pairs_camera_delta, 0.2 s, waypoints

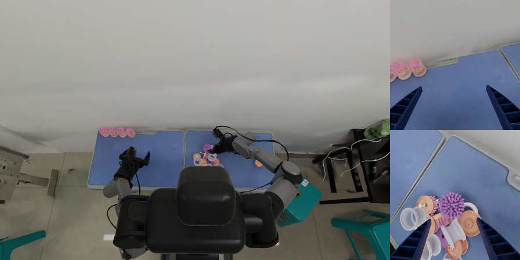R 112 114 1313, -49 16 86, 74 -45 51, 72. L -323 125 1219, 19 -55 81, 97 22 -8, 102. Camera 1364, -1 -36 -93

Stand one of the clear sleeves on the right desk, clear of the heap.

R: position x=-6 y=-2 z=+1 rotation rx=-1.0 ry=-0.3 rz=-0.9 grip=+1
